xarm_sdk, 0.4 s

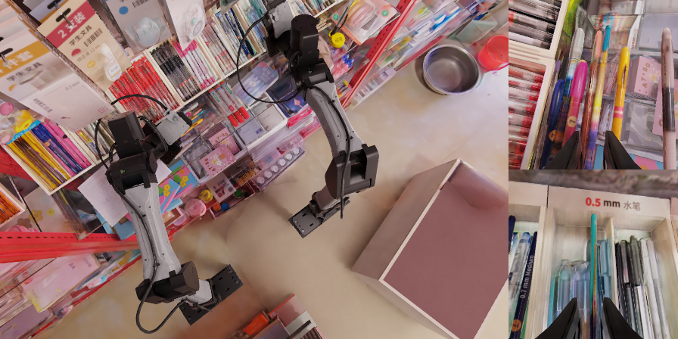R 505 -364 96, 96 -11 -25, -8 -99 15, 16. L 412 15 41, 38 -56 -74, -92 -22 -31, 17. Camera 62 7 802, 18 -13 -98, -59 -81 0
right.set_servo_cartesian([504.7, -364.0, 96.0, 149.4, -73.2, 24.9])
right.set_gripper_position(142)
left.set_servo_cartesian([412.5, 14.8, 41.5, -157.0, -36.9, -90.9])
left.set_gripper_position(145)

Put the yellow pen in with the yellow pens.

right.set_servo_cartesian([452.2, -339.2, 101.5, 145.1, -70.3, 36.6])
right.set_gripper_position(145)
left.set_servo_cartesian([395.0, 22.0, 54.7, -152.6, -36.1, -101.6])
left.set_gripper_position(147)
